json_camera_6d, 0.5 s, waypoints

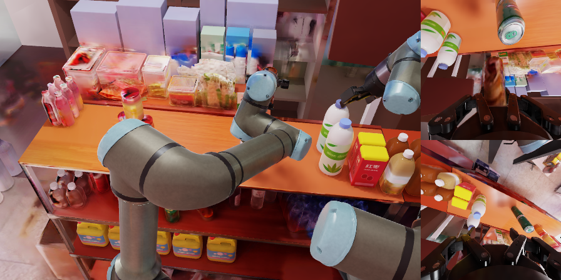R 442 -114 1089, -17 33 93, -95 18 -24, 88. L 199 -206 1211, 22 -22 95, -97 -18 18, 51. Camera 1094, 0 -72 -70
{"right": {"position": [0.442, -0.114, 1.089], "rotation": [0.246, 0.926, -0.287, -0.954, 0.179, -0.239], "gripper": 0.088}, "left": {"position": [0.199, -0.206, 1.211], "rotation": [-0.128, 0.960, 0.250, -0.968, -0.176, 0.180], "gripper": 0.051}}

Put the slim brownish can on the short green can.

{"right": {"position": [0.442, -0.114, 1.089], "rotation": [0.246, 0.926, -0.287, -0.954, 0.179, -0.239], "gripper": 0.088}, "left": {"position": [0.145, -0.160, 1.186], "rotation": [-0.078, 0.967, 0.242, -0.988, -0.106, 0.108], "gripper": 0.010}}
